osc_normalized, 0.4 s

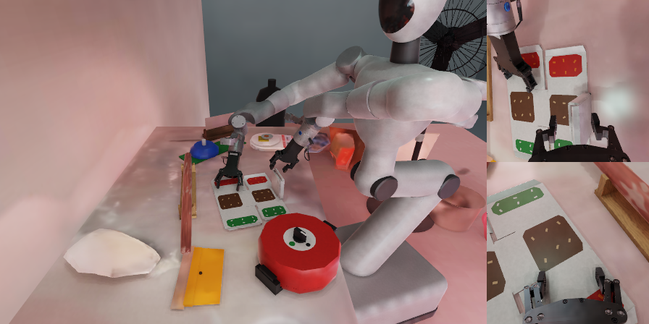R 555 -127 18, 40 68 -61, 87 -50 1, 70. L 377 -61 108, 36 -33 -87, -92 4 -39, 49. Camera 762 745 646, -25 -82 -51, -95 30 -1

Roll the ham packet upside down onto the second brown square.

[0.000, 0.000, 0.000, 0.000, 0.000, 0.000, -0.99, 0.183, -0.009, -0.028, 0.000, 0.000, 0.000, -0.37]
